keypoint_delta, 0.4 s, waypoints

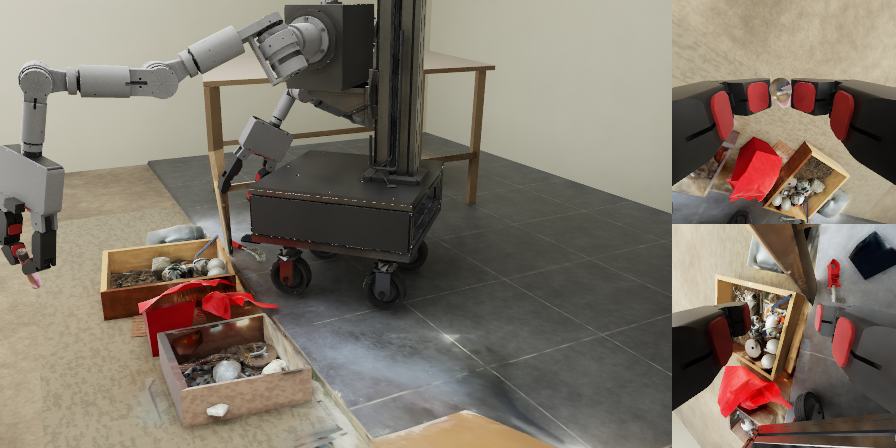R -367 685 2209, -49 87 -11, 73 48 49, 106. L -748 611 1364, -23 97 1, -80 -20 56, 3. Base. Camera 949, 0 34 94, 100 0 0

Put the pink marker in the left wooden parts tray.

R500500499499500502500499502 L507488500499499507491498512 B500500500
